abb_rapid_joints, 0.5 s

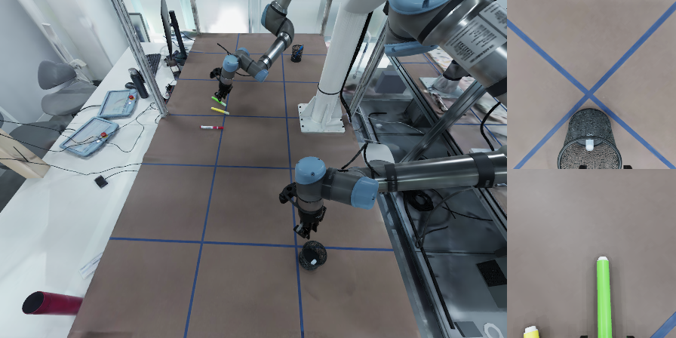R joints 36 -38 66 -85 91 101, 628 -128 46, 30 -24 -92, -64 -77 0, 36. L joints -63 -48 -119 -111 -126 22, 192 795 182, -18 19 -96, -73 -68 0, 34. Camera 380 1054 923, 2 -58 -82, -100 -3 0
T_ROB_R: MoveAbsJ [35.7,-38.2,66.4,-84.6,91.1,101.4], vmax, fine, tool0;
T_ROB_R: g_MoveTo 36.1;
T_ROB_L: MoveAbsJ [-63.0,-48.4,-118.5,-110.6,-126.5,21.6], vmax, fine, tool0;
T_ROB_L: g_MoveTo 34.1;

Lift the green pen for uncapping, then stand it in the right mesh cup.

T_ROB_R: MoveAbsJ [34.1,-37.2,61.0,-82.1,82.9,102.7], vmax, fine, tool0;
T_ROB_R: g_MoveTo 35.9;
T_ROB_L: MoveAbsJ [-58.6,-47.7,-120.2,-117.2,-126.9,14.3], vmax, fine, tool0;
T_ROB_L: g_MoveTo 34.0;
